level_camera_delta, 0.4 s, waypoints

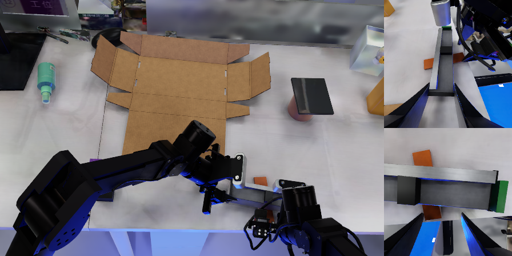R 264 842 242, -2 93 37, 99 5 -9, 71. L 160 817 317, 78 61 -13, -17 1 -99, 45. Camera 857, 6 86 51, 100 -7 0

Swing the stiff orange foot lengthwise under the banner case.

R541501502502506494499 L499502498500500501455
